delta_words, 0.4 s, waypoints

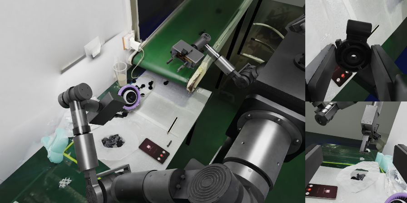R 99 612 725, -65 2 -76, -75 -19 63, 57. L -140 728 522, 50 78 37, 72 -61 33, 27. Camera 969, 0 77 63, 100 1 0

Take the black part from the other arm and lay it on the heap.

R close 1 L left 70 down 67 near 47 tipnear 12 cw 5 tipleft 21 close 27
